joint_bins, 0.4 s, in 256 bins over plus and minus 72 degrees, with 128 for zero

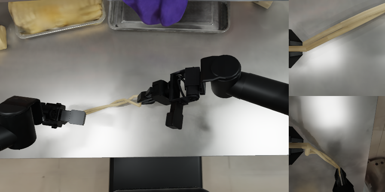R joints -66 -41 96 -98 19 -25 26, 328 45 108, -11 74 -66, 24 66 71, 10. L joints -102 78 -146 -126 5 38 -39, 270 354 23, 0 0 -100, -99 13 0, 10. Camera 193 2 917, 18 4 -98, 0 -100 -4

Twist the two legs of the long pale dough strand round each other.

125 127 125 117 198 113 99 18 128 128 128 128 128 128 128 18
